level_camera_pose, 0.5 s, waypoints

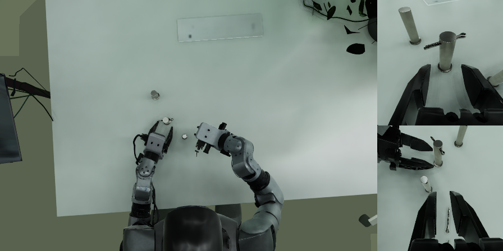R 32 1030 36, -66 69 29, 41 1 91, 17. L -81 1085 52, 32 43 85, 93 1 -36, 44. Camera 1113, 0 100 5, 100 0 0
R508758259434569529541501591017 L480771263532543585593501464044

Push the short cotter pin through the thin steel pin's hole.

R520761252442569544561500579017 L482764251536543583592500460044
